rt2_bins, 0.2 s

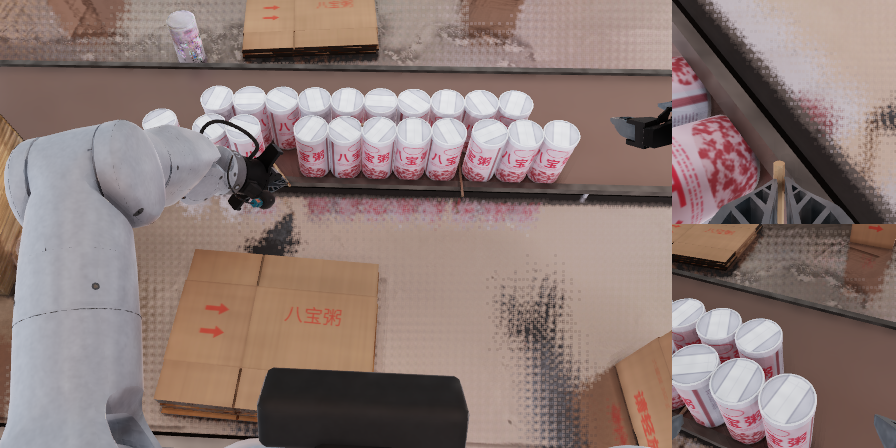R 560 -396 302, 76 33 -57, 39 -92 -2, 82. L 593 168 63, 46 -46 -76, -47 60 -65, 3. Camera 9 4 880, 51 6 -86, 6 -100 -3

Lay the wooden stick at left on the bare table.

0 128 128 128 128 128 128 2 113 136 128 130 130 130 255
